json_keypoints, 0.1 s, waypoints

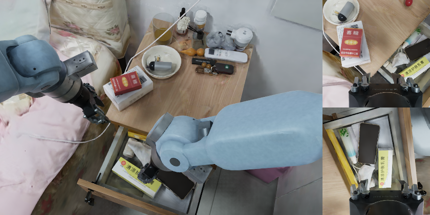R 331 -3 26, 12 24 -96, -84 55 3, 68. L 464 119 85, 12 -28 -95, -92 -39 0, 54. Camera 120 -25 791, 46 -2 -89, 0 -100 2
{"right": {"points": [315.9, -32.2, 141.7, 367.6, -27.1, 24.8, 293.6, 21.0, 27.6]}, "left": {"points": [449.0, 153.2, 198.9, 429.8, 104.4, 84.7, 498.0, 133.6, 84.9]}}

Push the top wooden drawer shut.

{"right": {"points": [317.5, -51.5, 159.0, 371.7, -53.4, 41.9, 292.8, -1.0, 42.9]}, "left": {"points": [418.5, 167.4, 189.1, 403.1, 115.3, 76.7, 466.5, 143.2, 76.4]}}
